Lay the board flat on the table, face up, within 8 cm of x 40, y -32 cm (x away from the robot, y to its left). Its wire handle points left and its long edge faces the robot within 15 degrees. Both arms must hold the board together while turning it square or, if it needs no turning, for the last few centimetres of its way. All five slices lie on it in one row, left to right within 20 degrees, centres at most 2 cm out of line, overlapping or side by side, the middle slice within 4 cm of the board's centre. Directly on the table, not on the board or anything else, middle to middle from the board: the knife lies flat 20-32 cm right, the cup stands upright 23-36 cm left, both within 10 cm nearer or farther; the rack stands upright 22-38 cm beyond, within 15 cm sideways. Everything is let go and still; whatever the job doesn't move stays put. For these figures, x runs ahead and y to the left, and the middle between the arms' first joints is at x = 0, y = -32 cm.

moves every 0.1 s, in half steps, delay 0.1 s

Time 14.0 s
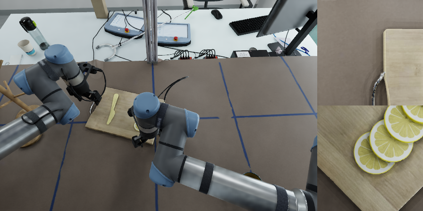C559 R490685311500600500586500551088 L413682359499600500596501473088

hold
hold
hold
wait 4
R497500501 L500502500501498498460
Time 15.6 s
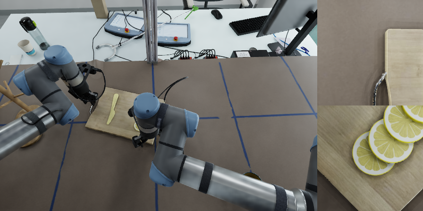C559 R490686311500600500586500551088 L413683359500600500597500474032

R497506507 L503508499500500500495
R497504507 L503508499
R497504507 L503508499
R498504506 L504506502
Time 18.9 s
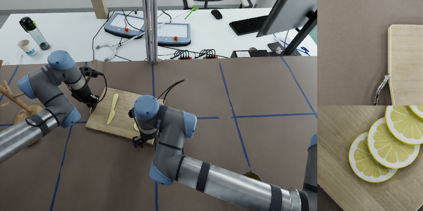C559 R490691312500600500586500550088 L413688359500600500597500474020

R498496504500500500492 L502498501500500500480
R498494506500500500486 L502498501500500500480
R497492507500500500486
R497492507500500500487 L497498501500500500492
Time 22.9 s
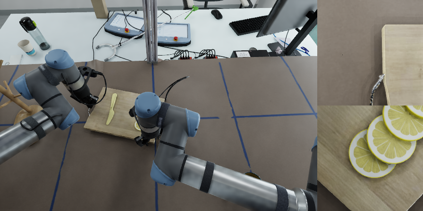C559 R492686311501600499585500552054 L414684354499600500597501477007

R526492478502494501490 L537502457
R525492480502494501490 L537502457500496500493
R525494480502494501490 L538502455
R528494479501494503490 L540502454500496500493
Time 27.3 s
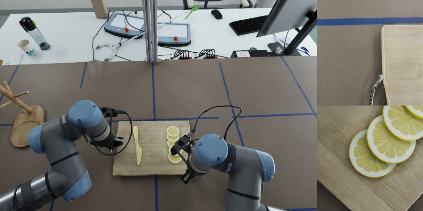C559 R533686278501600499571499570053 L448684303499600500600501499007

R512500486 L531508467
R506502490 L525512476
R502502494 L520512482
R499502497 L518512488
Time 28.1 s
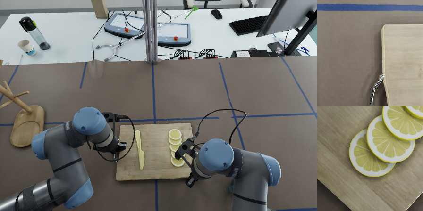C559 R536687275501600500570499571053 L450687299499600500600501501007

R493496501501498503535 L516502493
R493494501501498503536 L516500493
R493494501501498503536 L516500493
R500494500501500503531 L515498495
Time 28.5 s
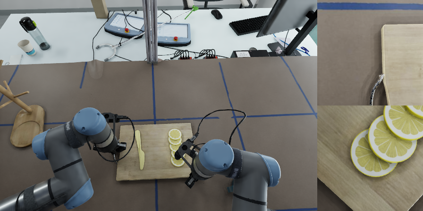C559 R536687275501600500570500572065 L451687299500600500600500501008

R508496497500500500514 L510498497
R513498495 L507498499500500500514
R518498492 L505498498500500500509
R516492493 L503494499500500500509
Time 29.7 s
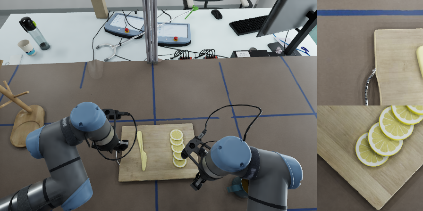C559 R541675273500600500569500572066 L454676298501600500600499500037

R616378474500502500482 L490374503499500502505
R619378473500502500492 L492370503
R619378473500500500492 L492370503
R620376471 L492370503
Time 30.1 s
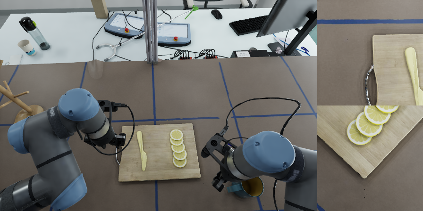C559 R554660270500600500570500572041 L453661298500600500600500500050

R622376472 L492370503
R593406478 L492402503
R564436485 L492432503
R538462492 L492462503
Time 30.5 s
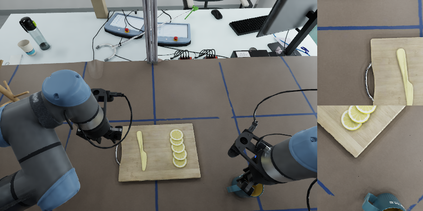C559 R567646267500600500569500572040 L453647298500600500600500500050

R521480496 L492482503
R512490498 L493492501
R509496499 L493496501
R506498500 L495498502
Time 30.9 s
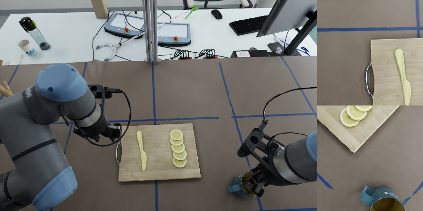C559 R570643267500600500569500572040 L453643298500600500600500500050

L495500502
L497502503
hold
hold
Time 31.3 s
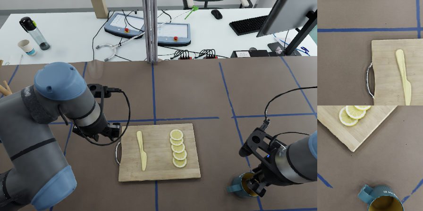C559 R571643267500600500570500572040 L452643299500600500600500500050

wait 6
L487498510
L448490543501500503500
L386478589501502507500
L311460641500502511500
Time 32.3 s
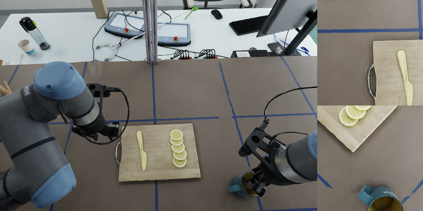C559 R571643267500600500570500572040 L450643300499600500600501500050

L331462623500502511500
L275444650497500512500
L325454610499500508500
L265430631497498507500
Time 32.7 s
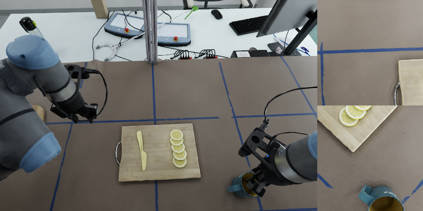C559 R571643267500600500570500572040 L429638316495600500600505499050

L315444597
L252416615
L305432585
L248406594498496499500
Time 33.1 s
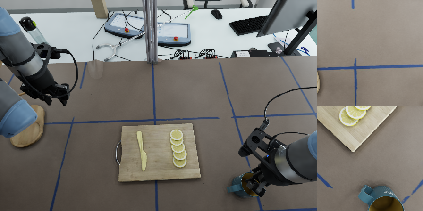C559 R571643267500600500570500572040 L404631330492600499600508500050

L304426567
L256404569499496493500
L312424546500496496500
L277406543501496492500
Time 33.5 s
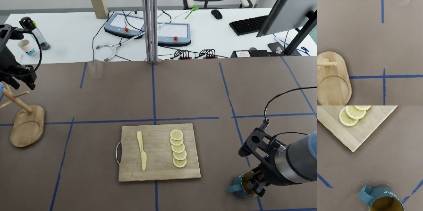C559 R571643267500600500570500572040 L378621339493600498600507501050

L266398534503496488500
L311418524502496490500
L321420515504496491500
L363438507503496493500
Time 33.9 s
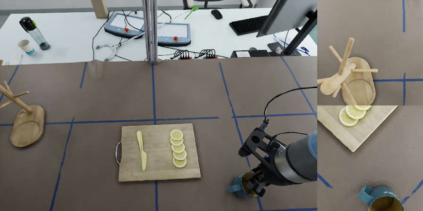C559 R571643267500600500570500572040 L352610344497600499600503502050

L403456504502498494500
L439472501
L468484500
L483492499
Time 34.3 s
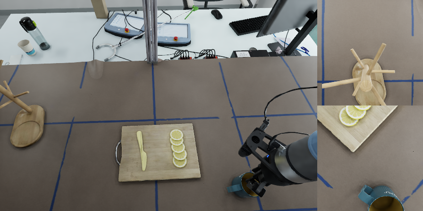C559 R571643267500600500570500572040 L339605345500600500600500503050

L492496499
L496498498
hold
hold
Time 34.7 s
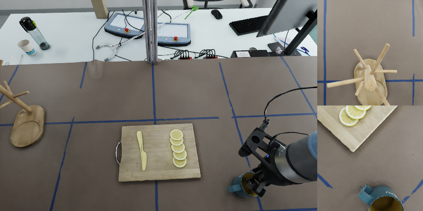C559 R571643267500600500570500572040 L337604345500600500600500503050

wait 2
L502512505
L502522512
L503528514
L502536516
L501540518
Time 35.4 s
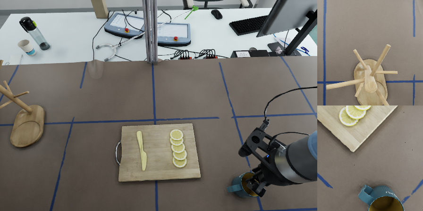C559 R571643267500600500570500572040 L337605346500600500600500504050

L501538518
L501540518
L501542518
L502538516
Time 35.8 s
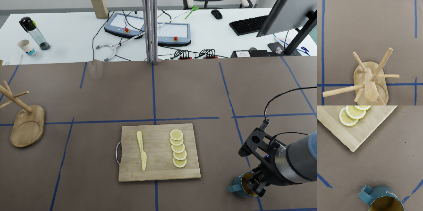C559 R571643267500600500570500572040 L337610347500600500600500504050

L501540513
L502542512
L503540510
L501544507
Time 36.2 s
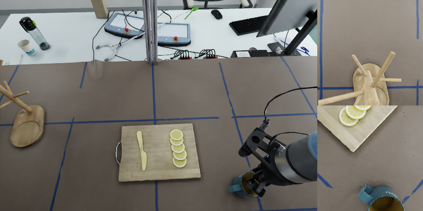C559 R571643267500600500570500572040 L338614349500600500600500503050

L500546504
L499542502
L500544500
L500546500
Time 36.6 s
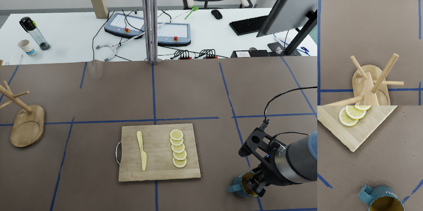C559 R571643267500600500570500572040 L338619350500600500600500503050

L500544500
L500538500
L500530500
L500522500500500500460
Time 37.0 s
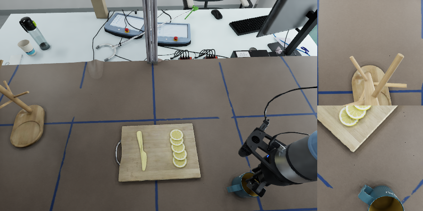C559 R571643267500600500570500572040 L338624350500600500600500503050

L500514500500500500460
L500508500500500500460
L500506500
L500504500500500500463
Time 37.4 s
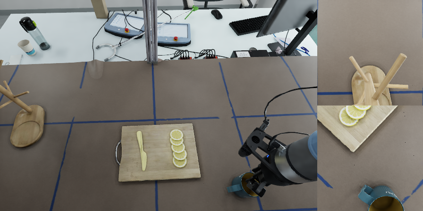C559 R571643267500600500570500572040 L338626350500600500600500504030

L500504500500500500477
L500502500500500500477
L501502498500500500477
L499498497
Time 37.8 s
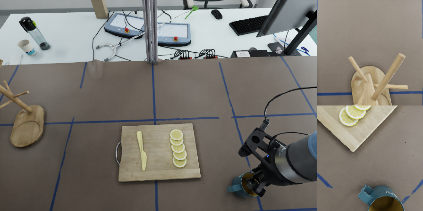C559 R571643267500600500570500572040 L338626350500600500600500503023

L499492497
L499478497
L499464497
L500436500
L501410503
L503386503
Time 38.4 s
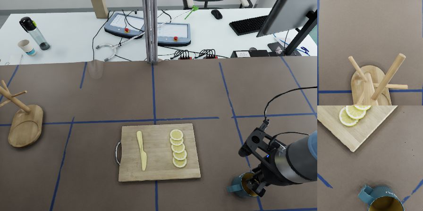C559 R571643267500600500570500572040 L337623349500600499600500504023

L503368503
L503356503
L503348503
L503380503
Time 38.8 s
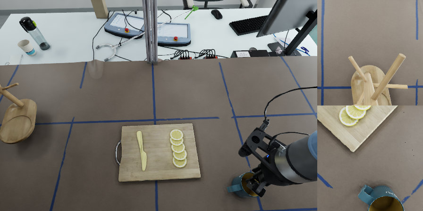C559 R571643267500600500570500572040 L337609350500600499600500504023

L504414502
L502448501
L502470501
L502482501
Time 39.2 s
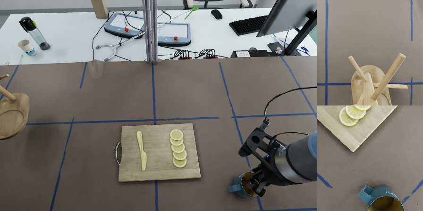C559 R571643267500600500570500572040 L337598350500600499600500504023

L501488503
L503490503
L501494503
hold
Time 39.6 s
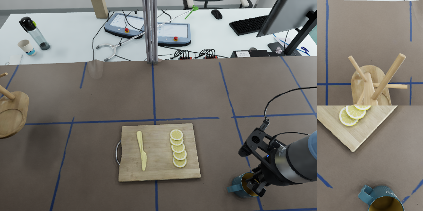C559 R571643267500600500570500572040 L337597350500600500600500504023

hold
hold
hold
L510506508
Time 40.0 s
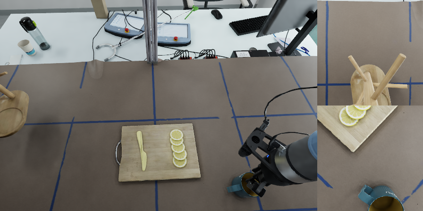C559 R571643267500600500570500572040 L338596350500600500600500503023

L535512530499496502490
L578524564498494504490
L634540600498490504490
L693554631498486506490
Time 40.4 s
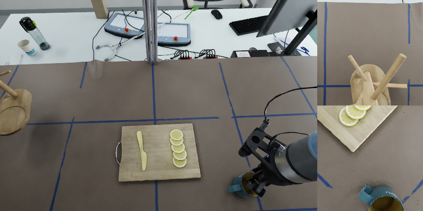C559 R571643267500600500570500572040 L341597353500600500600500505023

L667546609498488504490
L715556620498486504490
L763564623498484504490
L720554596499488502490
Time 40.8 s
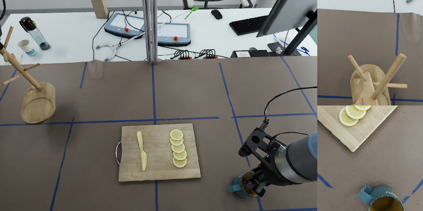C559 R571643267500600500570500572040 L363603368498600500599502510023

L773562594499484502490
L708548563499488502490
L758554560500486500490
L700542541500490500490
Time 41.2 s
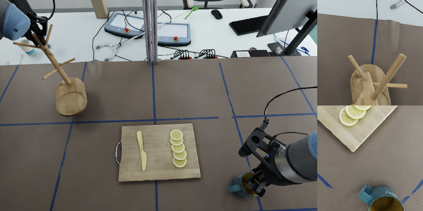C559 R571643267500600500570500572040 L392609380497600499599503516023

L753548536501486498490
L696536524501490498490
L742542515501486498490
L768542504502486496490
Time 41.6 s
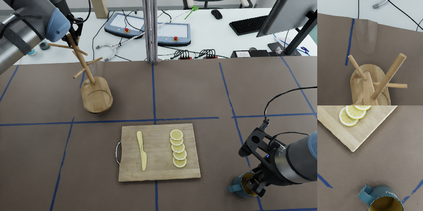C559 R571643267500600500570500572040 L419614385498600499598502521023

L721534499501488498490
L727532489502488496490
L702526481501488498490
L668522480499490497490
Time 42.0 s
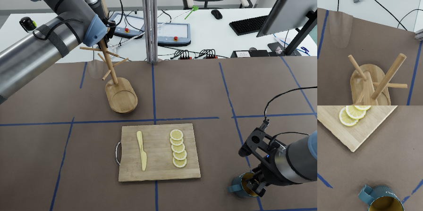C559 R571643267500600500570500572040 L447618385499600500597501526023

L619516484499494497490
L574510489
L540508493
L519506495
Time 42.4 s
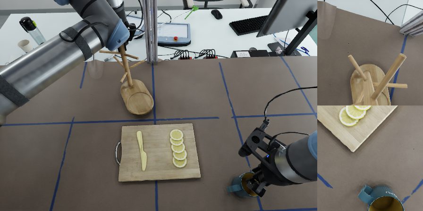C559 R571643267500600500570500572040 L463620384500600500596500529023

L510504496
L506504496
L503502497
hold
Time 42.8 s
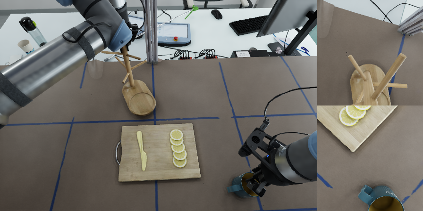C559 R571643267500600500570500572040 L464620383500600500596500529023

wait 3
L500512500
L500524500
L500528500
L499530502
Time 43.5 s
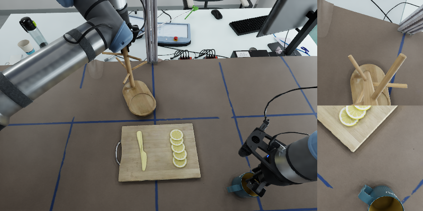C559 R571643267500600500570500572040 L465621383500600500596500529023

L497528501
L496524500
L496522500
L496516500
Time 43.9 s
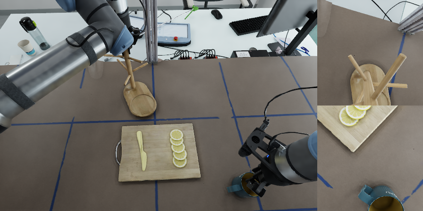C559 R571643267500600500570500572040 L465624383500600500596500529023

L496512500
L496508500500498500527
L496506500500498500527
L496504500500498500527
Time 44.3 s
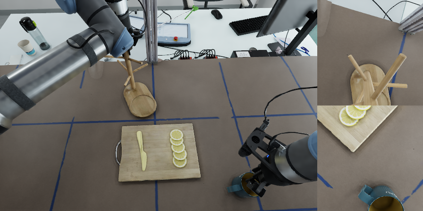C559 R571643267500600500570500572040 L465625383500600500596500529023

L496504500500500500527
L496494498500500500523
L498484499500500500505
L500462500
